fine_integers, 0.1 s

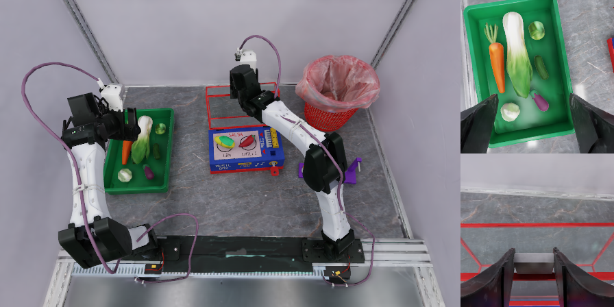R 528 -9 231, 92 8 -38, 9 -100 -1, 41. L 327 364 258, 76 -9 -64, -13 -99 -1, 79. Camera -159 7 949, 49 3 -87, 1 -100 -3
52805,-850,23148,-25650,-1080,-17173,4122,32723,36435,25844,27994,-1846,13076,7903

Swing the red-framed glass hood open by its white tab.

52805,-1050,23434,-25632,-944,-17327,5614,33088,33635,25035,27618,-3928,12513,7234
